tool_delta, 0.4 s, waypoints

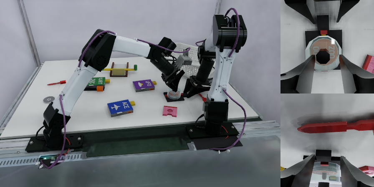R 250 590 868, -21 97 -7, 16 -3 -99, 45. L 176 539 857, 69 71 10, 16 -2 -99, 45. Camera 607, 0 56 83, 100 0 0

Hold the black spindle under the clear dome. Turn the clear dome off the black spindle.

R498495505503501498501 L499495505501502502501
